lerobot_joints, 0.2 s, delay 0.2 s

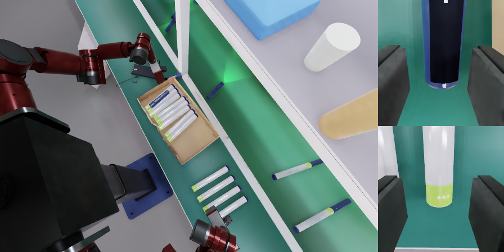R joints 135 -85 60 91 28 -125 -143, 383 -379 77, 6 0 -100, 1 -100 0, 38. L joints -122 -76 125 -86 -33 98 -28, 486 386 36, 6 -12 -99, -12 -99 11, 34. Camera 344 -169 940, 16 25 -96, 87 -49 2
{"right_j1.pos": 135.3, "right_j2.pos": -85.3, "right_j3.pos": 59.8, "right_j4.pos": 91.5, "right_j5.pos": 28.4, "right_j6.pos": -124.7, "right_j7.pos": -143.2, "right_grip.pos": 49, "left_j1.pos": -121.7, "left_j2.pos": -75.6, "left_j3.pos": 125.4, "left_j4.pos": -85.7, "left_j5.pos": -33.1, "left_j6.pos": 97.6, "left_j7.pos": -27.5, "left_grip.pos": 44}

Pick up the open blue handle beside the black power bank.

{"right_j1.pos": 135.3, "right_j2.pos": -85.3, "right_j3.pos": 59.8, "right_j4.pos": 91.5, "right_j5.pos": 28.4, "right_j6.pos": -124.7, "right_j7.pos": -143.2, "right_grip.pos": 48, "left_j1.pos": -121.5, "left_j2.pos": -75.8, "left_j3.pos": 125.5, "left_j4.pos": -85.1, "left_j5.pos": -32.8, "left_j6.pos": 96.9, "left_j7.pos": -27.3, "left_grip.pos": 43}
